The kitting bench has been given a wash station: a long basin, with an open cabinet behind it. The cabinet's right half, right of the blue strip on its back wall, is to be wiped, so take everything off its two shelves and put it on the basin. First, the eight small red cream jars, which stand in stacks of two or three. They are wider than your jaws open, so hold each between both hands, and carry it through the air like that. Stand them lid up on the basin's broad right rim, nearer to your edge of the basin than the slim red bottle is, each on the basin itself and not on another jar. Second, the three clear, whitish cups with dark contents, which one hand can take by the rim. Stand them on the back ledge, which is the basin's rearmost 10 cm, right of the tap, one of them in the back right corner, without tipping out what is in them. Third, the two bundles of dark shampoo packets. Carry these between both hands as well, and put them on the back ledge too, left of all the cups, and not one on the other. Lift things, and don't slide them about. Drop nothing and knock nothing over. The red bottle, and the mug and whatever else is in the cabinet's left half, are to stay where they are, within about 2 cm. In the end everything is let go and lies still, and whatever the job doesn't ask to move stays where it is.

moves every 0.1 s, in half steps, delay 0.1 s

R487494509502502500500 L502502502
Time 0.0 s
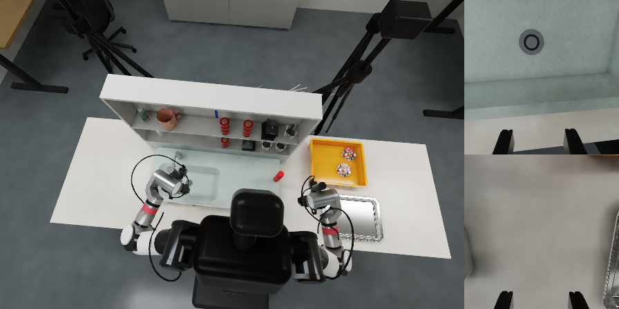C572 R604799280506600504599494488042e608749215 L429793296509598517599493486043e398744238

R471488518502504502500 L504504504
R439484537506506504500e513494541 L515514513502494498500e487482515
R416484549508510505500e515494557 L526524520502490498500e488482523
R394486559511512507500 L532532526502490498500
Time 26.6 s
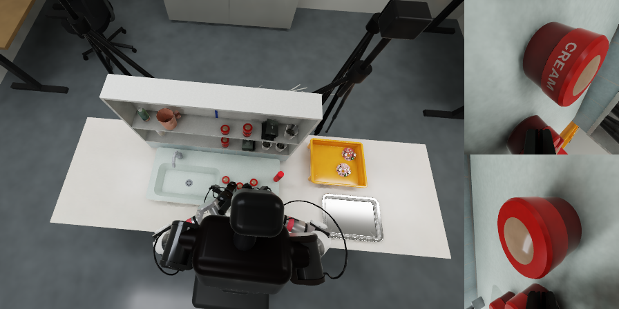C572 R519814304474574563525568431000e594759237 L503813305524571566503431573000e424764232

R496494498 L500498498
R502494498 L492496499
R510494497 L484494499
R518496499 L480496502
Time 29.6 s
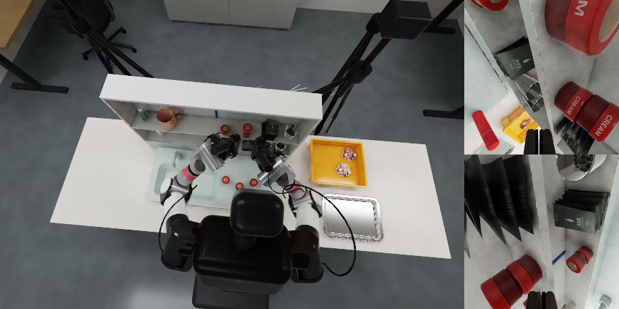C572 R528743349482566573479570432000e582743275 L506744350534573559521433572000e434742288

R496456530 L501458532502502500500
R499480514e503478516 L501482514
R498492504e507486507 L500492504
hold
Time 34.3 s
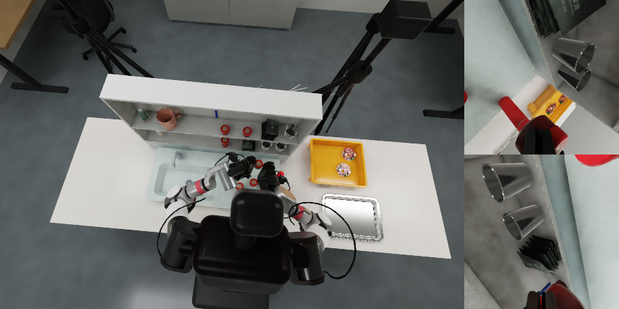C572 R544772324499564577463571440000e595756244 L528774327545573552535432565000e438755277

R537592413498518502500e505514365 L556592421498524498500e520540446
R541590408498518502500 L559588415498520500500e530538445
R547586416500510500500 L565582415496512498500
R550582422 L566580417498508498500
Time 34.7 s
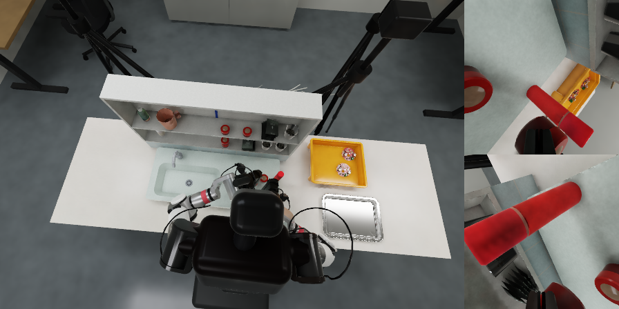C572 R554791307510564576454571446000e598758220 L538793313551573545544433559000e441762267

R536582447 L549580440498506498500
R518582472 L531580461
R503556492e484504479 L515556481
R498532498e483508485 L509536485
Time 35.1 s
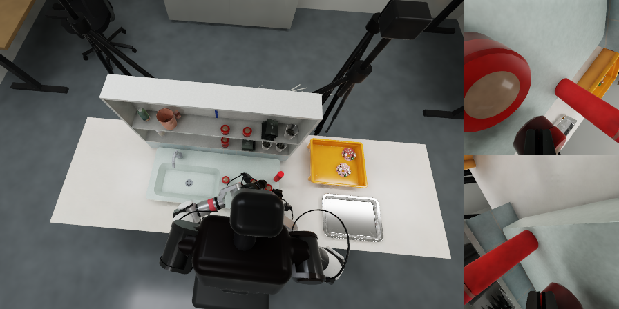C572 R561808297510565576454571446000e602752208 L546809304552573543546433558000e446766260

R496516502 L507520493
R496512502 L507516491
R494504504 L505508492
R494498502 L505502492
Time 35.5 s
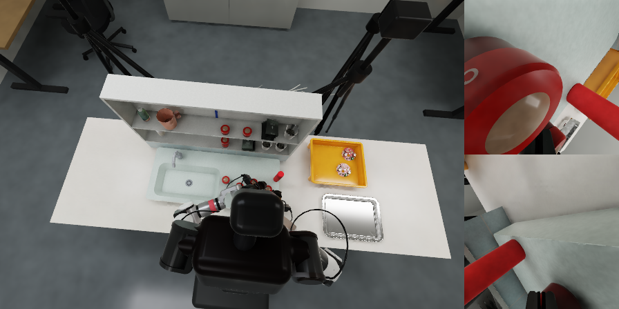C572 R561812297510565575454570446000e600753206 L546813303553573543546433559000e447766259

R500494500 L500498496
R506494498 L494498500
R514492495 L488498505
R519494492 L483498509
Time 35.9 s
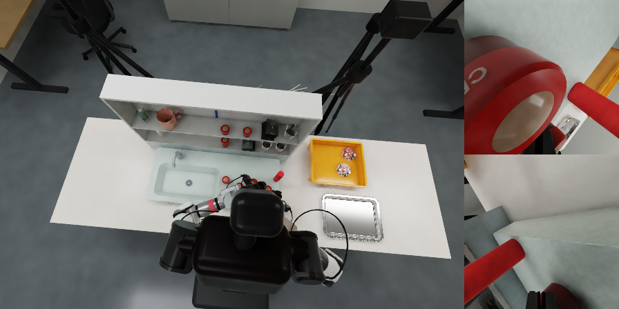C572 R561812296509564576454570446000e601752206 L545813303553573542546433559000e446766259

R513498493 L487498509
R506500498 L494500504e493496511
Le495496508
hold
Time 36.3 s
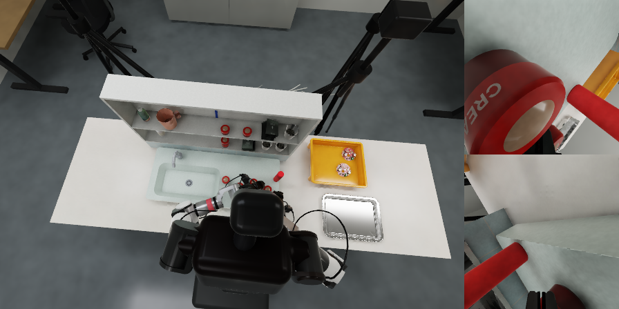C572 R563811296509564576454570446000e602751205 L544813304554573542545433559000e444765260

hold
R504498500
hold
R502482500 L498482502
R502464500 L500464502
R493442509498498498500 L493438511500496498500
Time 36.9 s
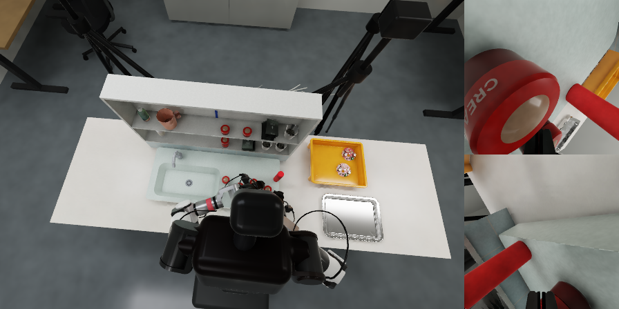C572 R563809296509564576454571446000e603751206 L543811304553573542546433558000e443765261

R485428517496494496500 L481424518500494498500
R456418550498486496500 L455418542500488500500
R436420573498480494500 L433420562498484500500
R419422589498474494500 L420426575500480500500
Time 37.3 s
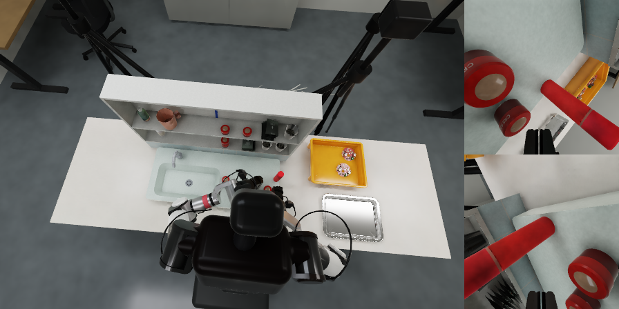C572 R558795301507567574461570440000e603752215 L537795309551574545542434562000e439763264

R415428591497472490500e448536625 L416430577502478500500e463482513
R413428591497468490500e440524627 L414432575500476498500e467484511
R413428587497468492500 L414432573500476498500
R417426587497468490500 L412432573500474498500
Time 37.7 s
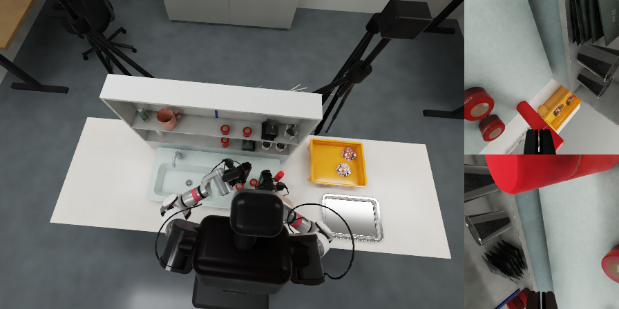C572 R540781319496570571480569431000e594758240 L520781325543574552531434568000e431758268

R414426585497466490500 L414426573502474498500
R414422585499466490500 L413426571502474498500
R416422583501466490500 L413424571502476498500
R416420579501468492500 L413422569504478498500e482472522
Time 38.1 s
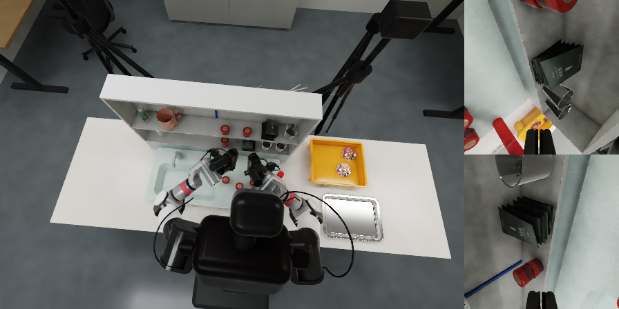C572 R523767336484573567503568427000e583751265 L502766339534573559517433572000e425752273

R416420577502472494500 L413420569504478498500e486472523
R421424570502476496500 L421428562502482496500
R429430564502480496500 L426432558502486498500
R448448546502488498500 L447452542502490498500
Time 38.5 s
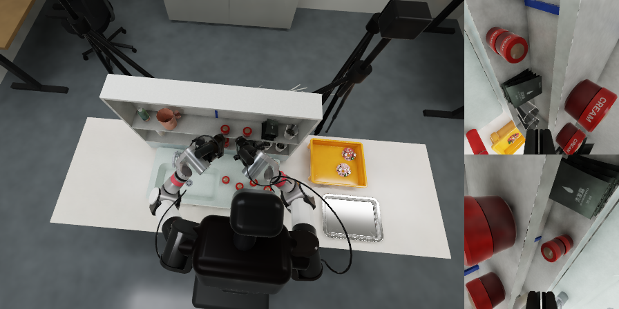C572 R507752351475574563521567429000e571739281 L485751353527571565506432573000e421746278

R464464531502492498500 L466466529502494498500
R483486513 L485486513
R492492503 L494494504
hold
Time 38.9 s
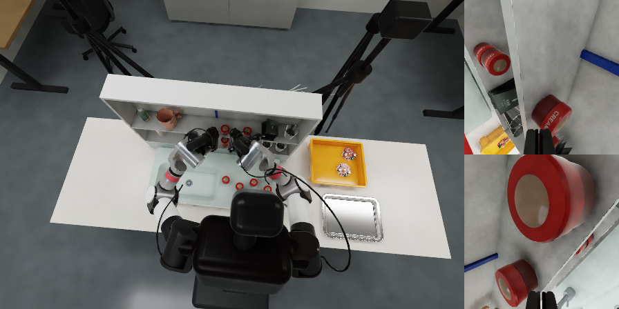C572 R501746357473573562525568431000e565732287 L479745358525570566503431572000e419742280

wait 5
R499504516 L501504518
R501508532 L503508534
R500510544 L507512544
R498512550 L510514547
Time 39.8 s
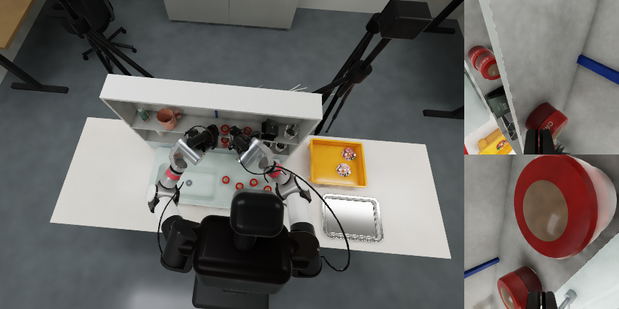C572 R501748361473574562525568431000e564731287 L479746362525571566503431572000e421741282

R493508535 L515510531
R487502515 L519504515
R480498506e497482508 L521502506
R482500505e499482508 L518502505
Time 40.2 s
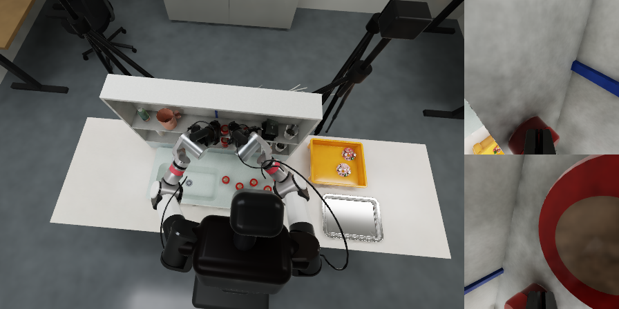C572 R499749367473574562525567431000e562729289 L481748368525571566503431572000e424740285

R492500505 L512502501
R492500501 L512502497
R492492499 L510494497
R492486497 L510488497
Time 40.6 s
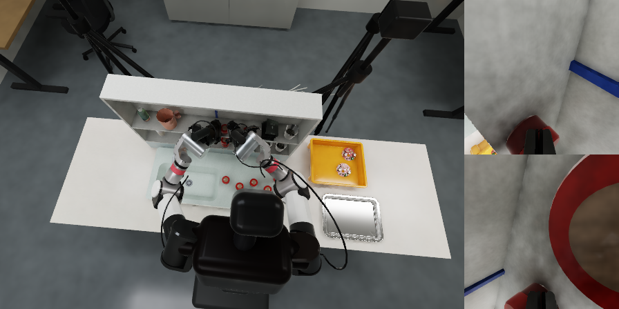C572 R498749368474574562525567431000e561726290 L482748369524571567503431572000e425740286

R492480497 L510484497
R492478499 L510482497
R492484499 L510488497
R492490499e506490504 L510494497
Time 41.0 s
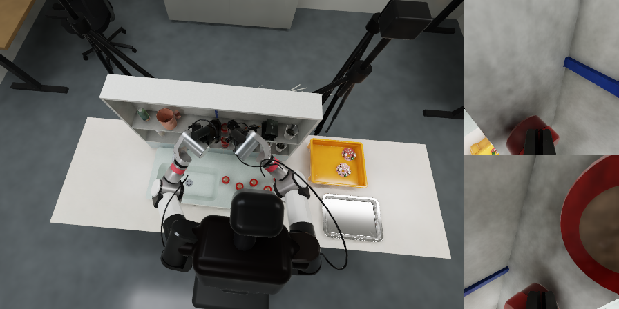C572 R498747368474574562525567430000e561725290 L482745369524571566503431572000e425739287

R492494497e506492504 L510496497
R492494499 L508496497
R490496499 L508498497
R490496499 L506500498
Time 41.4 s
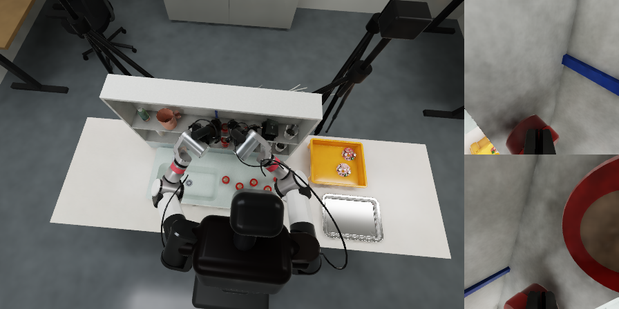C572 R499746368474574562525567430000e562724290 L482745369524571566503431572000e425739287

R490494499 L506500498
R488494499 L506500498
R488494497 L506500498
R488496497 L506500498
R488496497 L506500498
R488494497 L504500498
R488494497 L504500498
R488496497 L506500498
R488496497 L506500498
R486494479 L502500480
R485494463 L501500464
R490496431502492504500 L506502429500494500500
R499496406502486504500 L514502403500490500500
R514514397500480502500 L531518387500486500500
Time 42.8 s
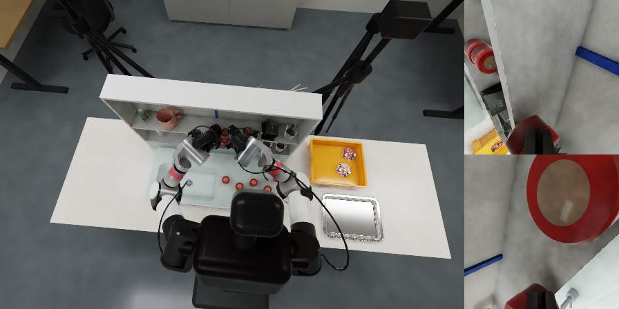C572 R499746358472574562526567431000e567728288 L483744358522571567499431573000e423742283

R526530394500476502500 L543532384500482500500
R531564407500476502500 L548564396500484500500
R528590420500476502500 L545590410500484500500
R516612426498484502500 L532612421498490500500
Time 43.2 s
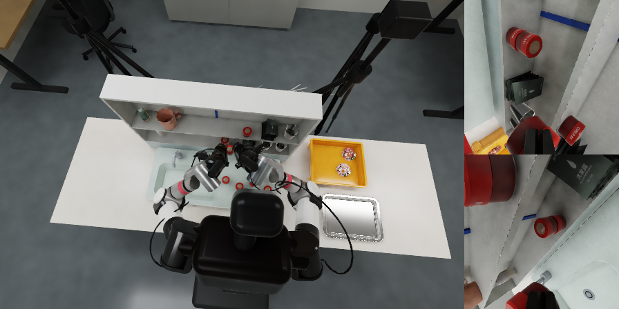C572 R505755339463573557536568436000e580738279 L489753337511570570489431571000e425751274

R507618433498492502500 L523618430
R488616425498494502500e509570415 L502618428
R475610418e493568410 L490614421
R458594399 L471598408
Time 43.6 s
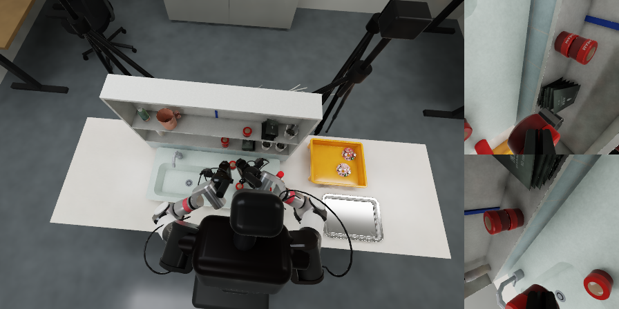C572 R507778326461573556540568438000e588751263 L492776323509570571487430571000e422759255

R449578390 L462584397
R445576394 L460582401e456478371
R448582402 L462588407e468470378
R463586433 L475592438
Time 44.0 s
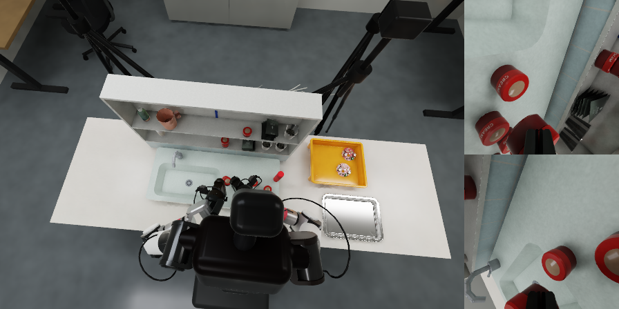C572 R500796307461573556540568439000e584761247 L484794304509570571487430570000e413758232

R475586460e482518445 L489592465
R485560483e485512463 L499564486
R489536487 L501542492
R490518495 L504522500
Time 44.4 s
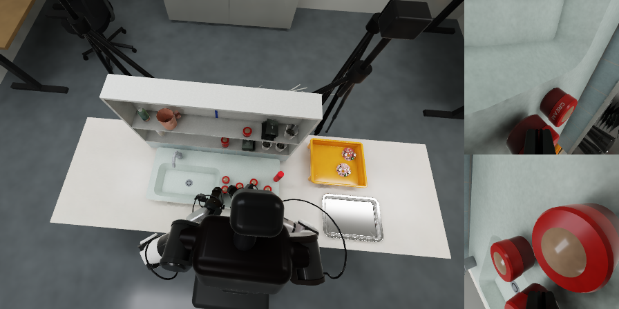C572 R497811301461574555540567438000e581764238 L481810298509571570487431571000e412756222

R490512495 L504516500
R490504495 L504508500
R490498495 L504502500
R496496496 L496498498
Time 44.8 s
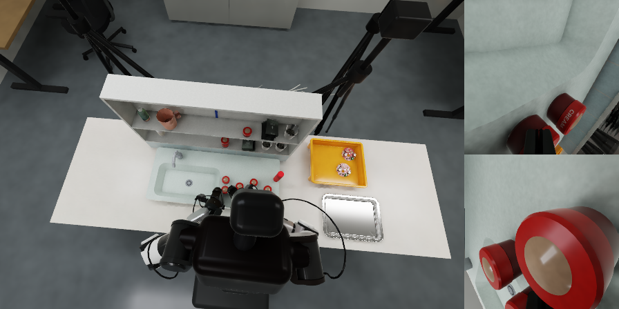C572 R497814301461574555540567438000e581764237 L481812298509571570487431571000e413756221

R502494498 L490498497
R510494499 L484498495e491490485
R518496501 L478498496e491488485
R514498501 L482500497
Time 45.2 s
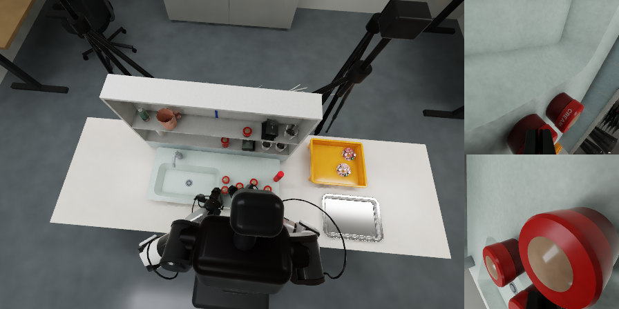C572 R498813301459573555540568438000e583764237 L480812297510571570487431571000e411755220

R504500500 L490502499
L496502500
L496502500
L496502500
L496502500
L496502500
L496502500
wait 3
R502482500 L498482500
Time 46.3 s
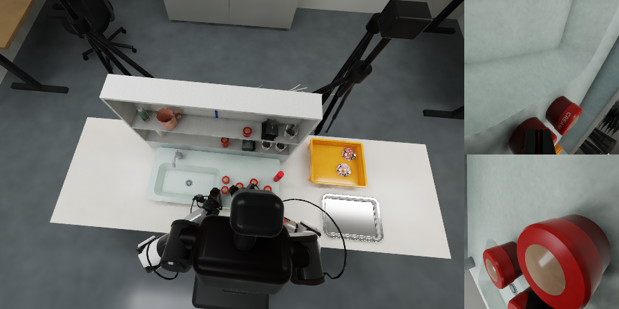C572 R499813301459573555539568438000e584764237 L478812297510571570487431571000e410754219

R502464500 L500464500
R507440509500504500500 L511440511500502498500
R514426519500506500500 L516426521500504498500
R530420544500514500500 L538418555502512498500
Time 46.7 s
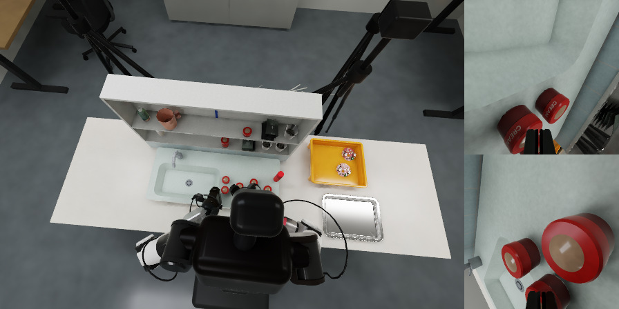C572 R501802302461574555538568437000e585763239 L479801299510571569488432572000e409754226

R549422564500520498500e496494528 L555420580502518498500
R552420576500524500500e489496533 L562414599504522498500e522518625
R548420578500526502500 L558416602504524498500e526504628
R545418581502528502500 L552414604504526496500
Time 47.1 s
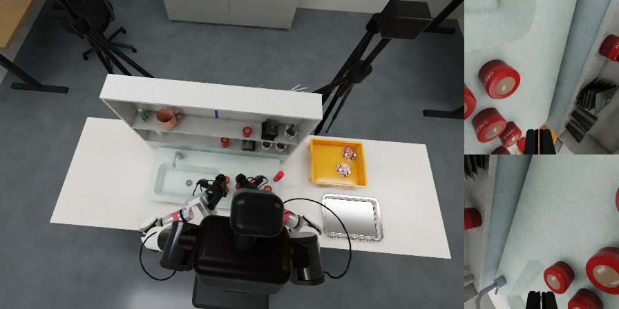C572 R511789314470575559530566431000e583762246 L489788313519572567498433574000e411755244

R541414581504530502500 L546412605504528498500
R530410578504530502500 L538406603506526500500
R528408578502530502500 L536402599506526498500e524452600
R522402576504528504500 L530400598506524498500e529450588
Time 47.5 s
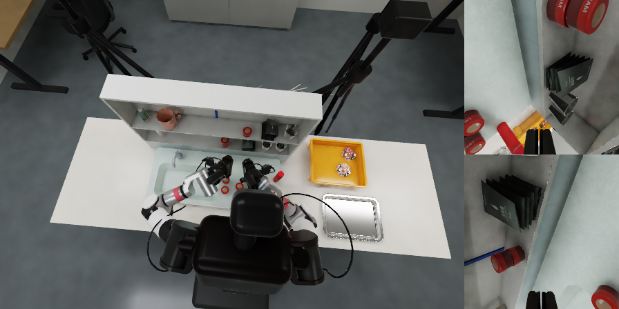C572 R520772330484574566514567428000e577758258 L498771333533571562512432572000e414747269

R520400577506528504500 L528398596504520496500
R516408569504522502500 L523404588504518498500
R513414565504518502500e486432573 L520410581506514498500
R506438548502510502500e503440558 L515436557504508498500
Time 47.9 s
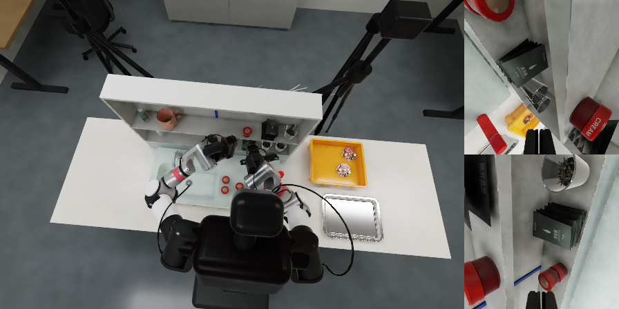C572 R524754345495572569500569428000e569749273 L503753352543569558522430568000e420737285

R509456533502506500500 L511456537
R505480514 L507480517
R500492504 L504492506
hold
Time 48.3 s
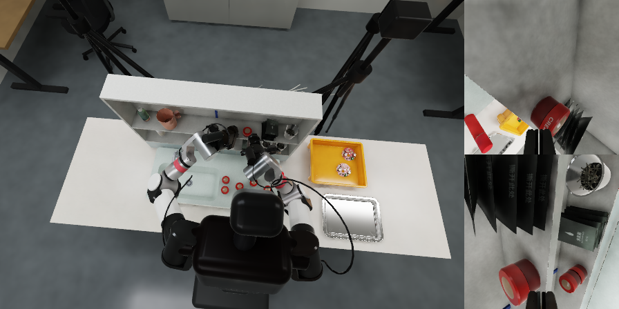C572 R525746351498571570497570429000e569742280 L504745359545568558523429566000e424732290

L504498498
L504498498
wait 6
R505504516 L507506515
R513508531 L514510529
R517512543 L521512540
R518512549e523482510 L526510546
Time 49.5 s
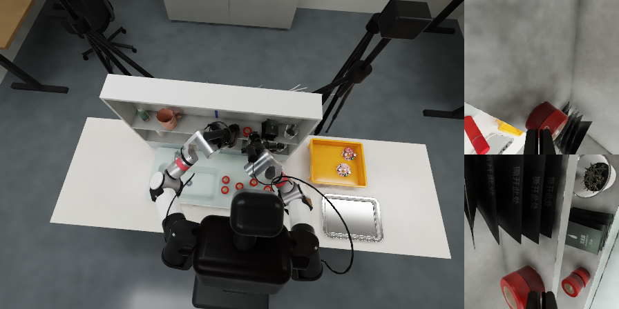C572 R526747355498571570497570429000e570741280 L507746362545568557523429566000e427732292

R507508536e517480513 L522508530
R498502522 L519504511
R487500513 L516502503
R485500509 L516500501
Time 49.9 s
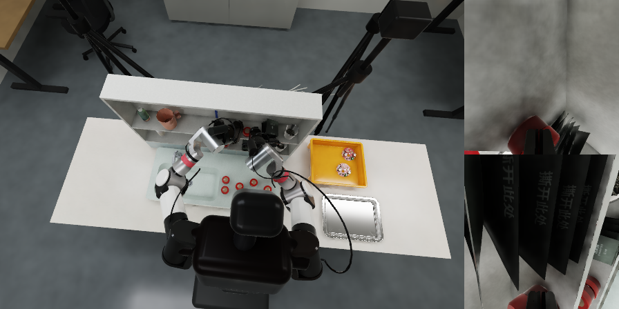C572 R527749361498572570497570428000e571738282 L511748367545568557523429566000e432731294

R490500505 L510500501
R490498501e504494504 L508500497
R490492501 L508492495
R490486501 L508486495
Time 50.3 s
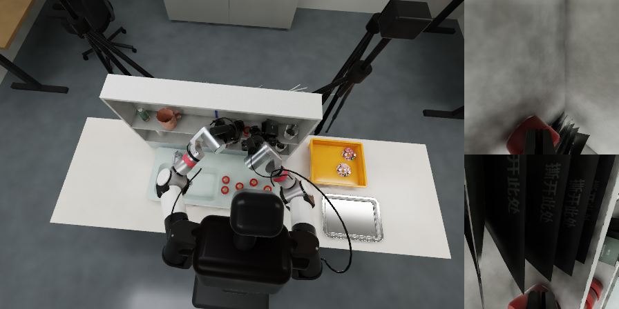C572 R527749362499572570496570428000e571737283 L512748368544569558523429567000e433731295

R490482501 L508480497
R490480501 L508478497
R492486501 L508484497
R492494499e508492503 L508492495
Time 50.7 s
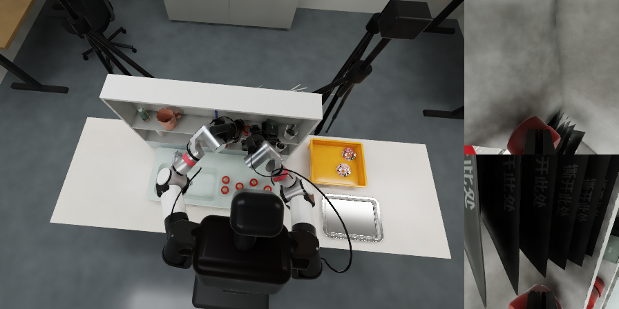C572 R527746362499572570496570428000e571735284 L512746368544569558523429567000e433730296

R490496499e508492503 L508494495
R490496501 L508494497
R490496501 L508496497
R490498501 L508496497
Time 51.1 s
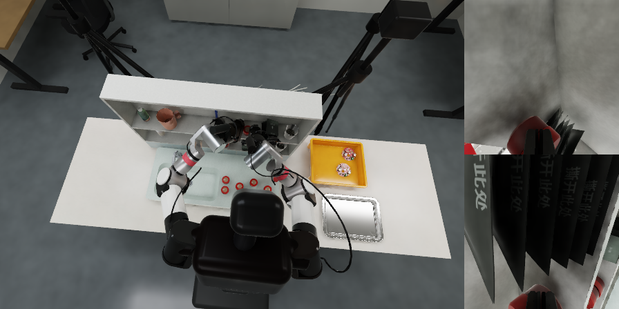C572 R527746362499572570496570428000e572734285 L512745368544569558523429567000e433730295

R490498501 L508496497
R490498501 L508496497
R490496499 L508496497
R490496499 L508496495
R490498499 L508496495
R490498499 L508496497
R490496499 L508496497
R487496483 L504496480
R483498465 L499496462
R475504434 L492502430
R471510408 L486508405
R469530394502490502500 L485528389500500498500
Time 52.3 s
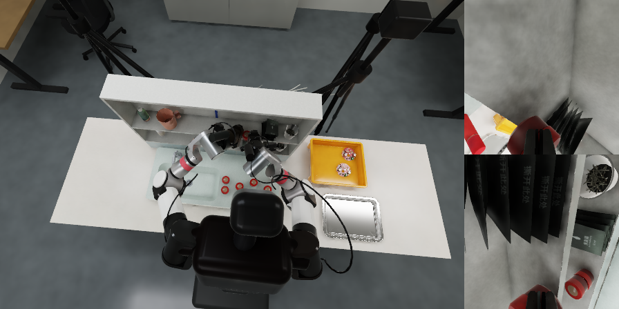C572 R525746352500572570496570428000e573737282 L510746358544569558523429567000e428733292

R473546388502486502500e527542460 L489544383502496498500
R484570395500482500500e546544448 L497568386500490500500e478570429
R491582408500476500500 L504582393500484500500e498582424
R501596418500474500500 L514594401498480496500
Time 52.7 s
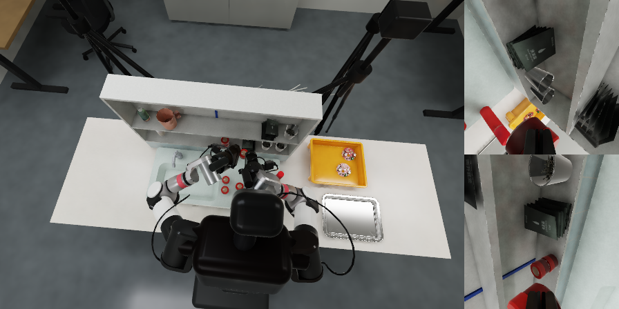C572 R522757331493571570502570429000e579746273 L507756336538568562518428567000e421744279

R508602425500472500500 L520600404498480496500
R518604426498472500500 L529604407498480498500
R524604428498472500500 L537602409498480498500
R532598423498476500500 L547596408496482496500e559562387
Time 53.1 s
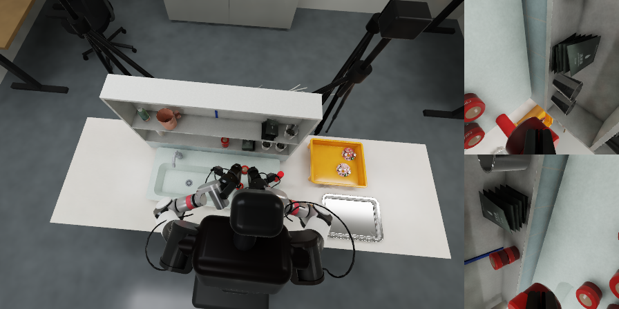C572 R525778317481571568515571431000e596751254 L509777319527567569505428569000e426759261

R538594417498478500500e573482386 L553592406496484496500e561550385
R543588412498484502500e561478383 L559588405498490496500
R547588410496490502500 L563584407498496498500
R533586433496494500500 L547582432
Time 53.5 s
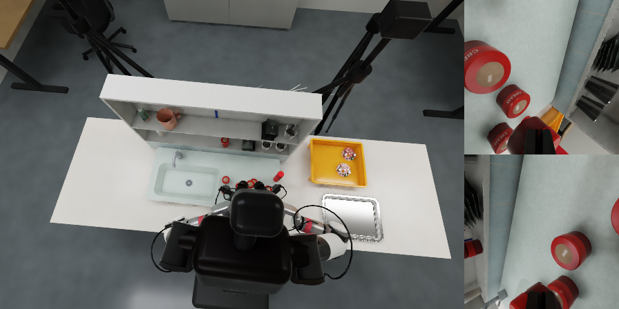C572 R535796302472570566524571434000e610748234 L518796301519568571496428569000e436768241

R517584457 L533580459
R500558478 L515556483
R493536489 L507534493
R492520497e489510483 L506518500
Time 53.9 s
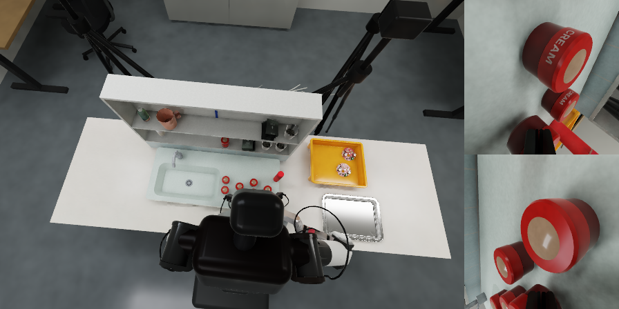C572 R539811295472572564525570433000e612747224 L523810294519569570496429570000e440769234

R492514495e491510483 L506514500
R492506495 L506506500
R490500497 L506498500
R496496496 L498496498
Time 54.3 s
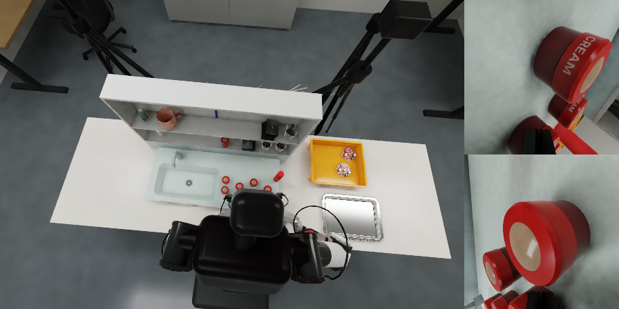C572 R540814295472572564525570433000e611748222 L523813294519569570496429570000e440769234

R504496496 L492496499
R512496497 L486496499
R518496499 L480498498
R512498499 L486500499
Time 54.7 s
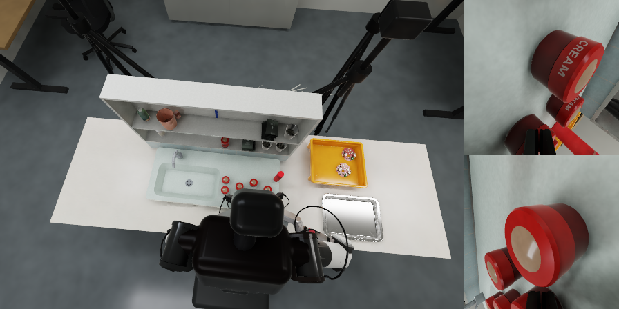C572 R541813294471571564525570433000e612747222 L522812294520568570496429570000e438769234

R504500498 L494502500
hold
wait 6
R500482500 L500484500
R500468500 L500470500
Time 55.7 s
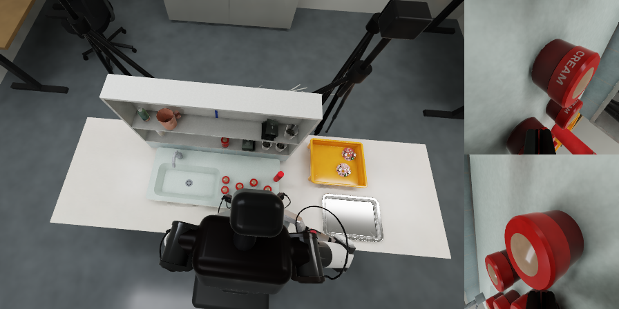C572 R542812294471571564525570433000e613745222 L520811294520568570496429570000e437768234

R495446508 L494446506
R491430515 L489430513500502500500
R467424545 L469424545502506502500
R449430568502496498500 L449430570502508504500
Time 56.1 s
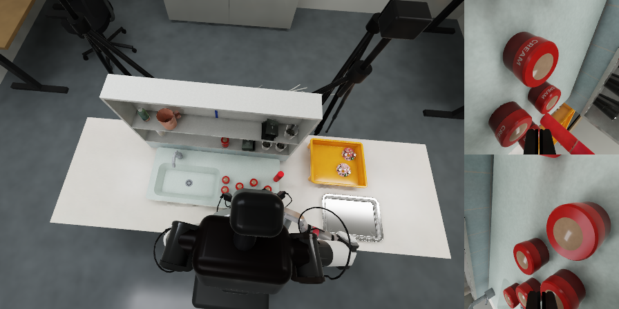C572 R540801296471572563525569432000e615744226 L518800296520569569498429571000e434767237

R431438590504494500500 L433444590504510504500
R425450596e431542592 L427454596504512504500
R424462598504498500500e419540587 L422464601505512508500e429452562
R421470597504498500500 L424468602507512507500e432444554
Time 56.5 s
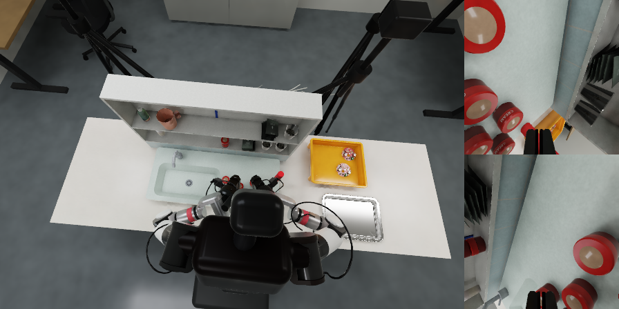C572 R527791313471572563527570434000e605749245 L505790313524569568506429570000e421760251

R426476598 L422478603504512506500
R424478600502496498500 L422482605505512508500
R426482602 L422486607505510508500
R426484604502496500500e411488565 L426488608504510506500
